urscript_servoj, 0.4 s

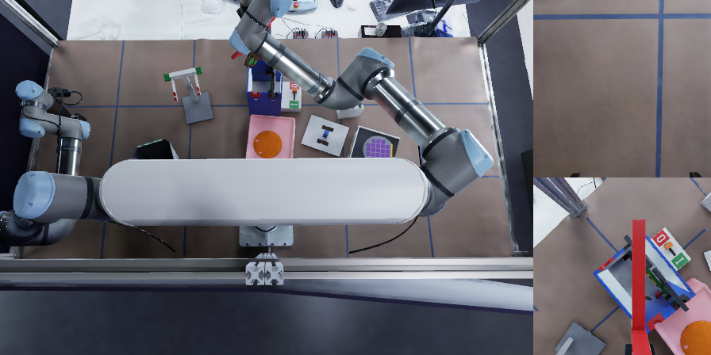R joints 58 3 61 -126 126 84, 648 33 533, -1 0 -100, -68 -74 1, 14. L joints -93 -81 -100 -83 -134 7, 407 855 233, -7 3 -100, 0 -100 -3, 87. Camera -141 -15 1607, 21 1 -98, -1 -100 -1
servoj([1.0119, 0.0442, 1.0649, -2.2055, 2.1925, 1.4583]) # right
rq_move(214) # right
servoj([-1.6154, -1.4211, -1.7466, -1.4405, -2.3475, 0.1229]) # left
rq_move(0) # left

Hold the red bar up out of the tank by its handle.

servoj([1.0136, 0.0469, 1.0633, -2.2069, 2.1934, 1.4624]) # right
rq_move(255) # right
servoj([-1.6118, -1.4241, -1.7471, -1.4442, -2.3450, 0.1355]) # left
